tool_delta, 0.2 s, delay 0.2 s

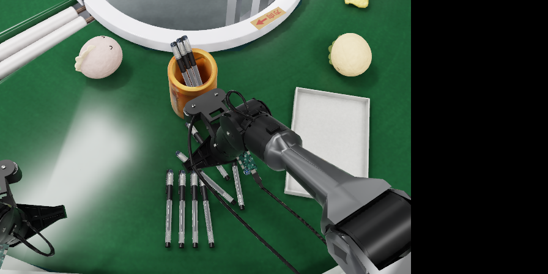R 38 812 377, -16 96 22, -85 -2 -53, 23. L -295 774 221, -12 97 23, -95 -5 -29, 9. Camera 850, 2 89 45, 100 -2 0

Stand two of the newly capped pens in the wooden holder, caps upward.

R497502500501499497501 L500500500500500500499
